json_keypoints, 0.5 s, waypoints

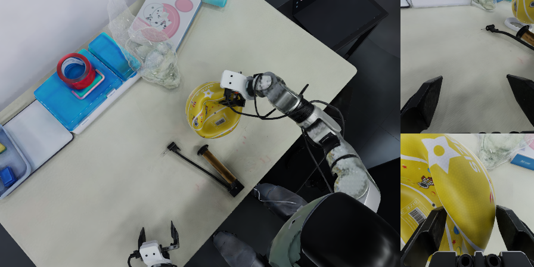R 416 -186 140, 62 29 -72, 55 -82 14, 60. L 286 224 52, 73 -55 -40, -55 -82 14, 81. Camera 189 139 977, 21 -21 -95, -72 -70 -1
{"right": {"points": [341.0, -221.2, 226.7, 393.7, -152.9, 134.1, 437.9, -218.8, 145.4]}, "left": {"points": [198.2, 290.4, 100.3, 258.1, 182.1, 59.6, 313.6, 265.7, 45.0]}}

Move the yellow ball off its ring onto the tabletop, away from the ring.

{"right": {"points": [306.0, -275.7, 250.5, 376.8, -230.2, 162.8, 394.7, -264.5, 168.1]}}
